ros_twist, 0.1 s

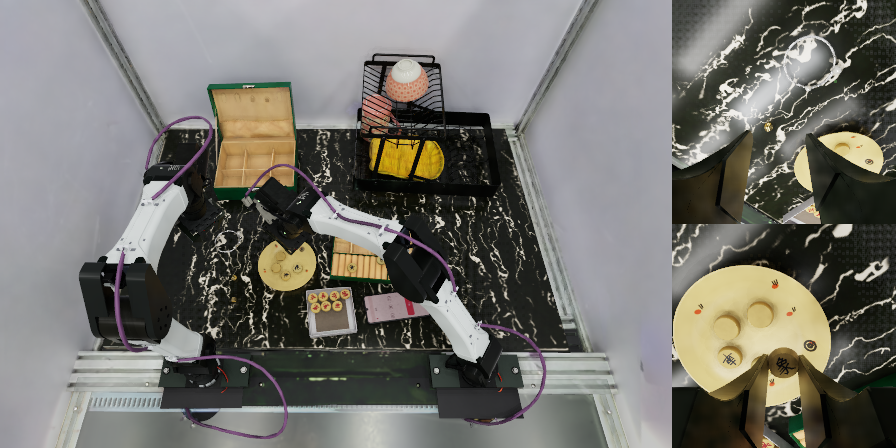R 295 124 60, 23 36 -90, 81 -59 -2, 25. L 295 317 137, 22 25 -94, 74 -67 -1, 44. Camera -163 -6 950, 51 1 -86, 0 -100 -1

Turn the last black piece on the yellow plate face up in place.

right_twist: {linear: {x: 0.000, y: 0.000, z: 0.000}, angular: {x: 0.00, y: 0.00, z: 0.00}}
right_gripper: {position: 0.014}
left_twist: {linear: {x: 0.000, y: 0.000, z: 0.000}, angular: {x: 0.00, y: 0.00, z: 0.00}}
left_gripper: {position: 0.045}
